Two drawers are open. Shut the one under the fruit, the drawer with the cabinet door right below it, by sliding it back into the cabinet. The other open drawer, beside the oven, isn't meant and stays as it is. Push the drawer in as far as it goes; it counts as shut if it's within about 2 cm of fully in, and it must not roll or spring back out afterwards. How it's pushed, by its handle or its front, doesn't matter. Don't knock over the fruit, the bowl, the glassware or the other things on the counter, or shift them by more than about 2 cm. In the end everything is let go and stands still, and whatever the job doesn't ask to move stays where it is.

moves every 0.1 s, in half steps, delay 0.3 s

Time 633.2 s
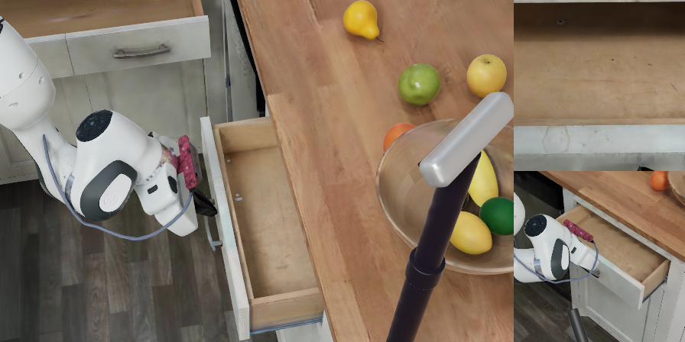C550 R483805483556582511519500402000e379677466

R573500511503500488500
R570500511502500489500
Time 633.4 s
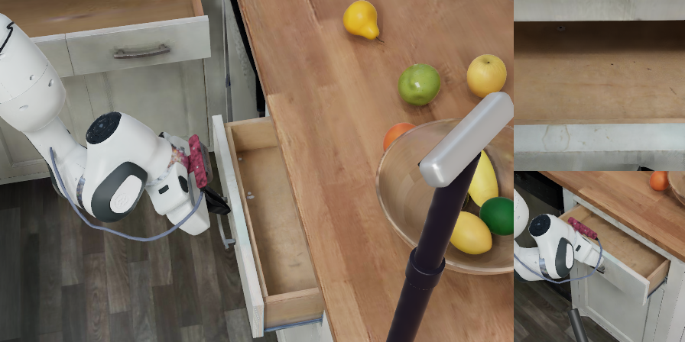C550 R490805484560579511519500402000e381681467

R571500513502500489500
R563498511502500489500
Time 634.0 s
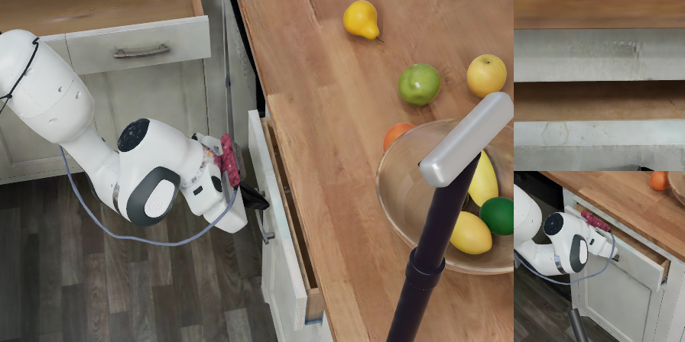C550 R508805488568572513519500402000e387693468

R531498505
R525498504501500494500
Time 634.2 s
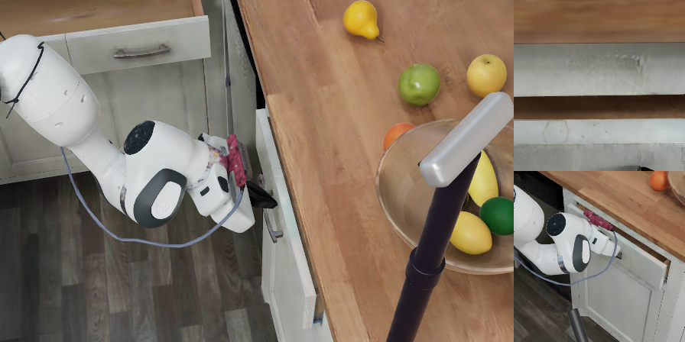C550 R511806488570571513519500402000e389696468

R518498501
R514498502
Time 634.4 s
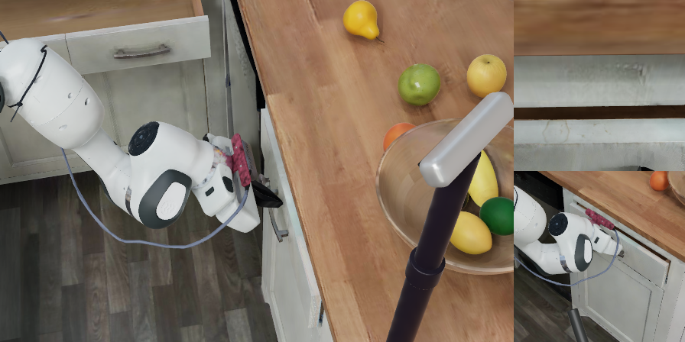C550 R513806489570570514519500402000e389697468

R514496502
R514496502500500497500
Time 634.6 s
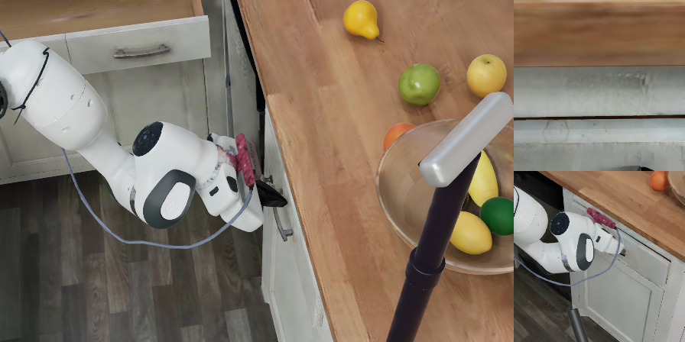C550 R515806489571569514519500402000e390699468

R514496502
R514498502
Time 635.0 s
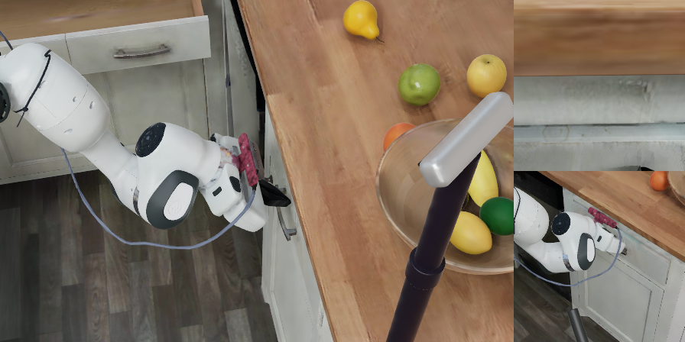C550 R517806489572568514519500402000e390701468

R506496501
R504498499
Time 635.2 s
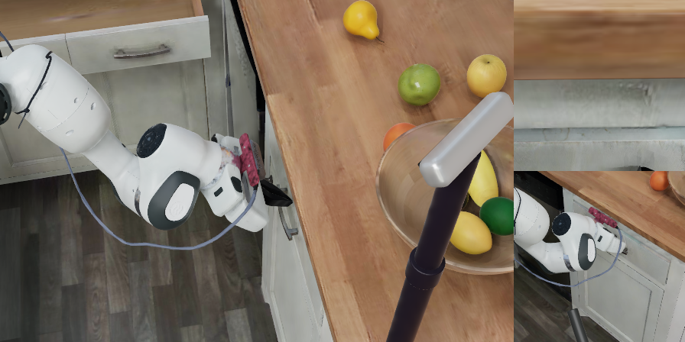C550 R518806489572568514519500402000e391701468

R506498501
R504498499
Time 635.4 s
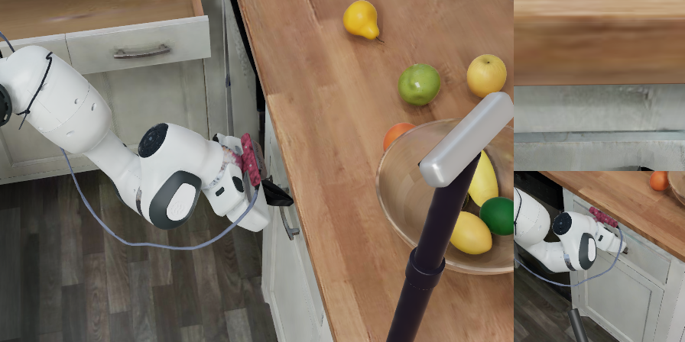C550 R518806489572568514519500402000e391701467

R503498500
R503498500
R503498500
R485484496500500497540
R465472493500500497540
R431454486500502500540
R409448484498502501540
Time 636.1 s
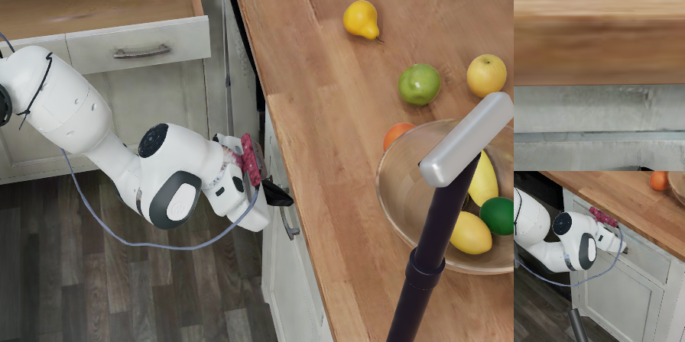C550 R518805489572568514519500402005e390701468

R414448484498500501540
R427456484498500501532
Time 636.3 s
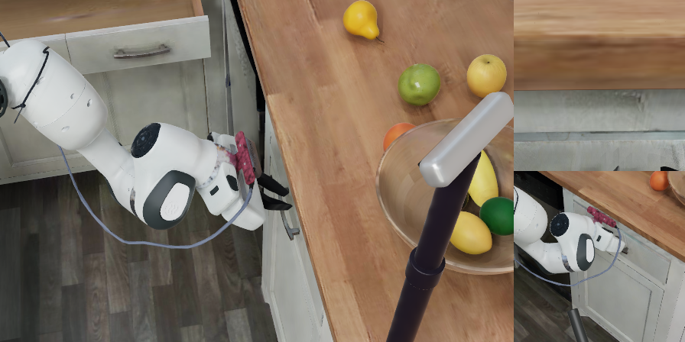C550 R513801488573567514519501402044e387695470

R460478489500500500515
R484494495500502500505
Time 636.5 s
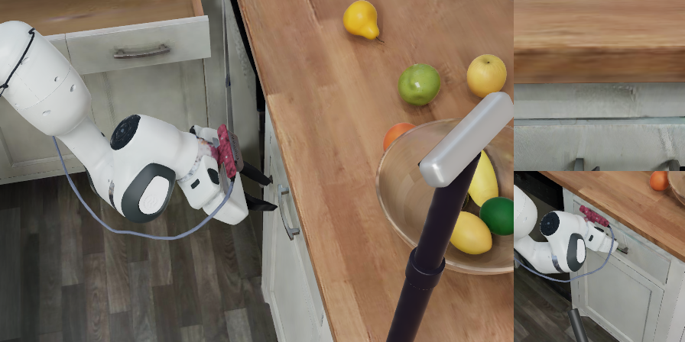C550 R504795487573567514519500402076e383687472

R496506501
hold
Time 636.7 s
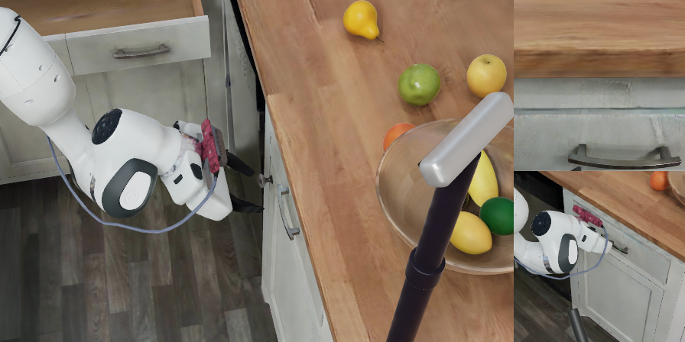C550 R499791486573567514519500402091e380682473

hold
R496500498
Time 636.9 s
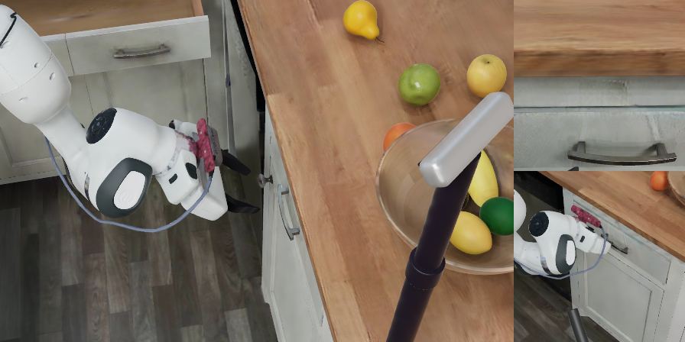C550 R499792486573567514519500402091e379682473

hold
hold
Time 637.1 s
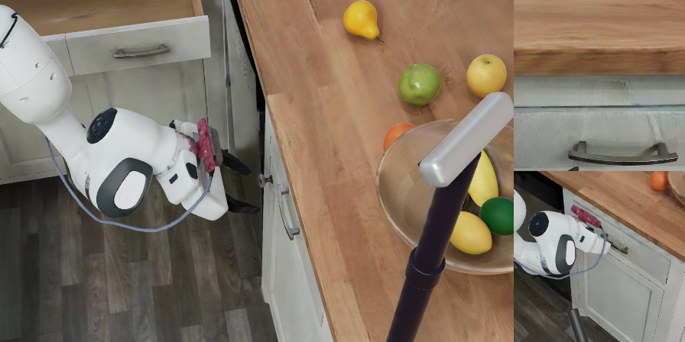C550 R499792486573567514519500402091e380682473

hold
hold
hold
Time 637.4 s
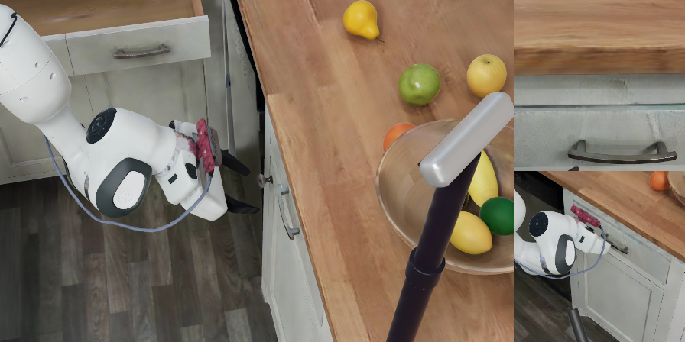C550 R499792486573567514519500402091e379682473

hold
hold
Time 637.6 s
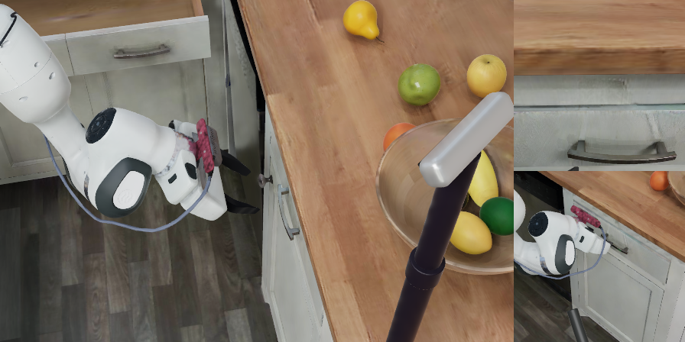C550 R499792486573567514518500402091e379682473

hold
hold
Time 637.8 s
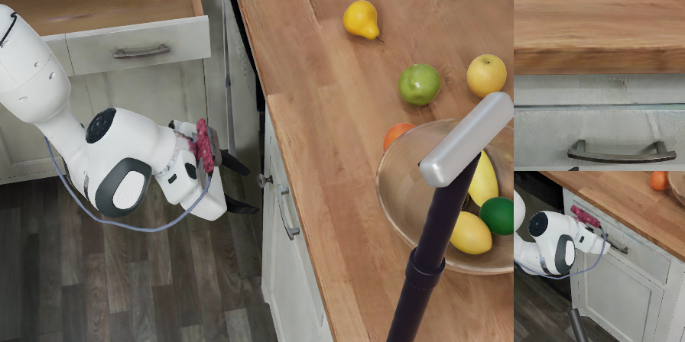C550 R499792486573567514518500402091e379682473

hold
hold
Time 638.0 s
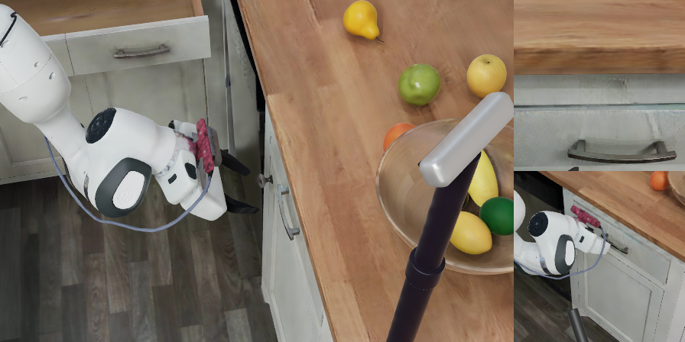C550 R499792486573567514518500402091e379682473

hold
hold
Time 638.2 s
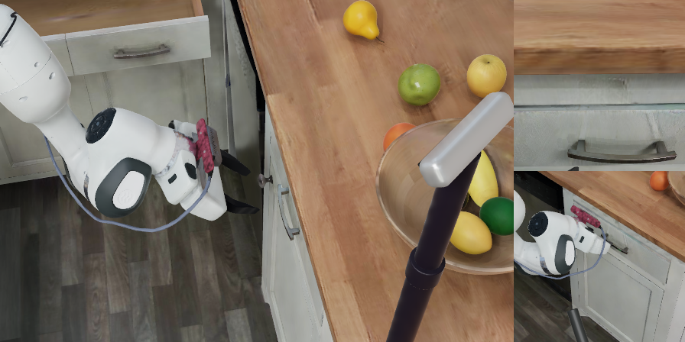C550 R499792486573567514518500402091e379682473

hold
hold
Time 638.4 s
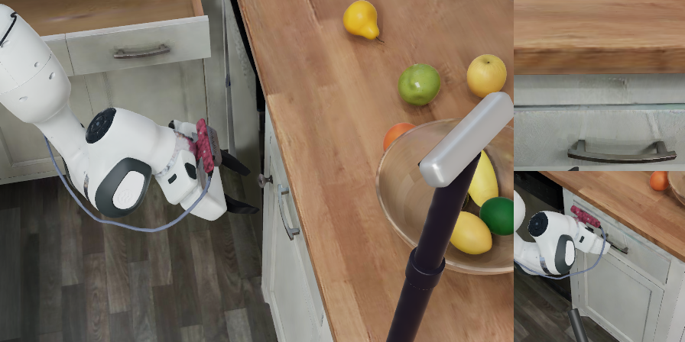C550 R499792486573567514518500402091e379682473

hold
hold
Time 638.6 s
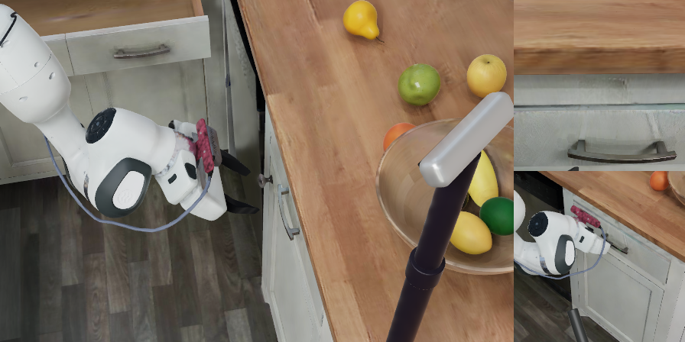C550 R499792486573567514518500402091e379682473

done
